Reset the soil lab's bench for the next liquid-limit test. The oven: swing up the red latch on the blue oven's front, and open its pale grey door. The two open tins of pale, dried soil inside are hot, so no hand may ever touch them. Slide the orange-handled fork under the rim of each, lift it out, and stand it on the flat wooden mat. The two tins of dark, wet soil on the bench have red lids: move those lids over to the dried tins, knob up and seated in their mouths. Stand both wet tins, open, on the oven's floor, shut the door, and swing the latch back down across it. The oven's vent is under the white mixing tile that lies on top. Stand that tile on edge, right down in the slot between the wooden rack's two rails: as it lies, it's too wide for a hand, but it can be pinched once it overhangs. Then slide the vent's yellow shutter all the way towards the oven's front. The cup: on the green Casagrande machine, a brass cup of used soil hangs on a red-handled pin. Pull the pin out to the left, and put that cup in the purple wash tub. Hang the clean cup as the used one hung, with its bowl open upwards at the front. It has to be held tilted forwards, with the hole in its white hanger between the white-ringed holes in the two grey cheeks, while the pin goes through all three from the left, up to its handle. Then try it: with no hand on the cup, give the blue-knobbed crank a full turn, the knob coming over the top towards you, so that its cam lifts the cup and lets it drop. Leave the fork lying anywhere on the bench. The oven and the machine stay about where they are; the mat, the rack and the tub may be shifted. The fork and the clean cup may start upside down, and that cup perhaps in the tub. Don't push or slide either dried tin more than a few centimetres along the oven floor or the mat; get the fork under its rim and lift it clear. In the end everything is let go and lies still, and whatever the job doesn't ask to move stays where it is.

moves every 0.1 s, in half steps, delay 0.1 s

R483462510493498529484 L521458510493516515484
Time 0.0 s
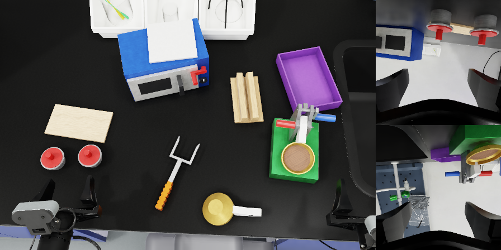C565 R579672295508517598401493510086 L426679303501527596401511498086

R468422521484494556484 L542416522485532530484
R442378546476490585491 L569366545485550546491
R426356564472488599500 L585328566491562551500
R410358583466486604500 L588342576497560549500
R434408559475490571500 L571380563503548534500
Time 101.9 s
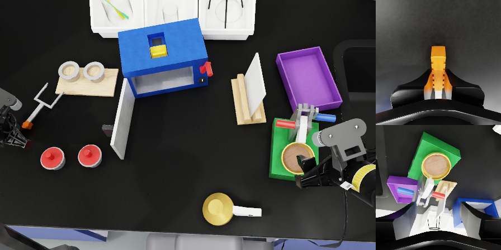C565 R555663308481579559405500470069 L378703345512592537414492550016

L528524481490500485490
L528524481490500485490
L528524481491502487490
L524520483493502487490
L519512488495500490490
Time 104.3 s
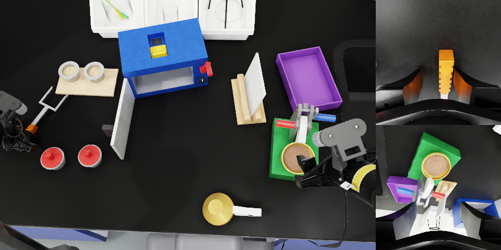C565 R555663308481579559405500470069 L383706341520593531414501550045

L496412462506490503500
L503422413504480502500
L513446368500472500500
L518484361494472503500
L522508375490474505500
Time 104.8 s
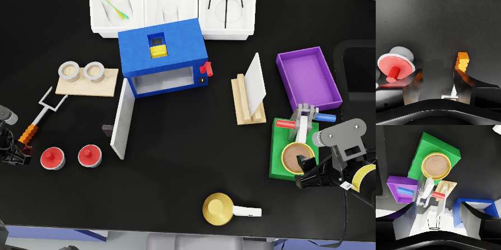C565 R555663308481579559405500470069 L386694326517593533409502542045

L527546411485484510500
L528574437479492512500
L525578467479496514500
L523570486481498514500
L514542519491498511500
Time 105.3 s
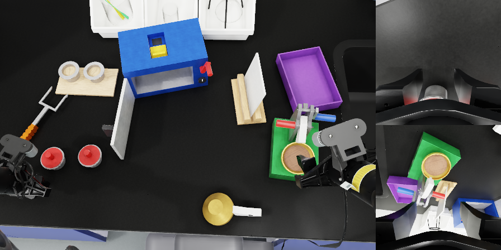C565 R555663308481579559405500470069 L396703308511597520407503536045

L506522542497498508500
L504510558
L503504566
L501502570
L503502572505500506500
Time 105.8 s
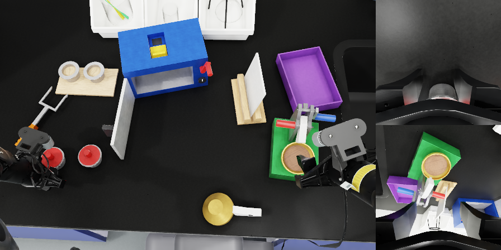C565 R555663308481579559405500470069 L401707314509598517406502535045

L503502572505500506500
L503500574505500506500
L504498576507500505500
L503498574507500505500
L503496574507500505500
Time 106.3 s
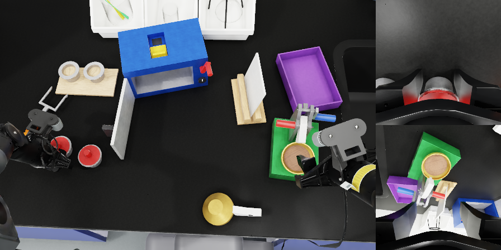C565 R555663308481579559405500470069 L404707326508598517407502536045

L504494576507500505500
L506492576507498505500
L506490576507498505500
L506490576507500505500
L506488576509500505500
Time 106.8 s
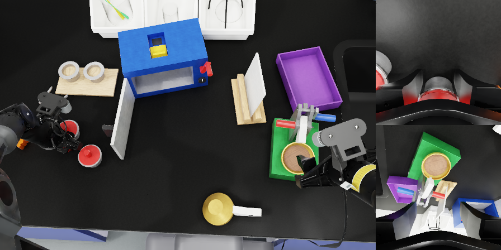C565 R555663308481579559405500470069 L408706337507598517406501535045

L508486576509500505500
L508484576509500505500
L508484576509500505500
L506482576511500505500
L497482551511500505500
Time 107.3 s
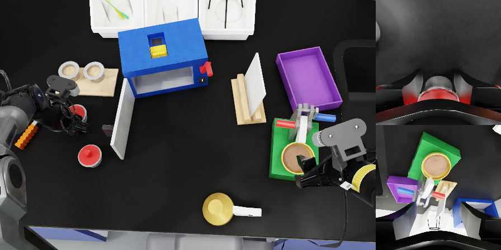C565 R555663308481579559405500470069 L412706348507598518406500535046

L487480527509500505500
L475466490514500503500
L466448465520500500500
L461420450537500492500
L459400450551498487500
